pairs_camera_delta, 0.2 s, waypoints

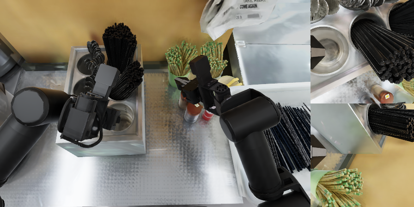R 85 -77 745, -51 -34 79, 78 -56 27, 0. L -127 37 651, 14 5 99, 94 31 -15, 0. Camera 864, 0 -43 -90

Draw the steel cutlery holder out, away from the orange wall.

R: position x=-46 y=-39 z=+29 rotation rx=+0.0 ry=-0.9 rz=-1.8 | L: position x=+7 y=-7 z=+2 rotation rx=-3.5 ry=-0.6 rz=+2.1
